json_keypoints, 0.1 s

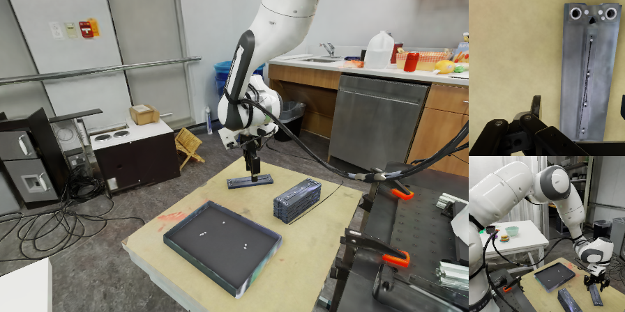R 584 -137 -76, -3 1 -100, 73 -68 -3, 78. Camera 180 489 398, 54 -70 -47, -81 -59 -4
{"arm": {"points": [587.2, -138.3, 43.6, 547.9, -103.4, -74.9, 619.6, -170.2, -77.7]}}

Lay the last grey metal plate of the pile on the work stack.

{"arm": {"points": [593.7, -137.3, 28.9, 558.6, -102.8, -91.0, 628.0, -171.8, -91.3]}}
